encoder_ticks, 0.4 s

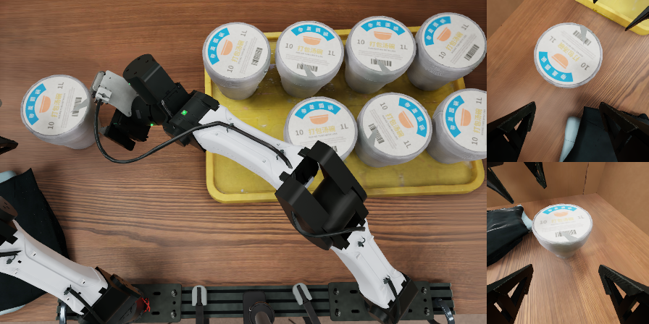R joints 51 133 108 -11 -20 -13, 363 276 152, 23 81 -54, 96 -28 -2, 93. L joints 47 123 114 -88 32 105, 324 480 174, 34 -43 -84, -81 -59 -2, 93. Camera 19 16 897, 30 1 -95, -1 -100 -1
2625,3564,3280,1925,1821,1904,93,2586,3446,3346,1044,2416,3240,93

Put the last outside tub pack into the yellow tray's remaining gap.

2639,3597,3321,1927,1805,1897,93,2581,3458,3336,1048,2424,3283,93
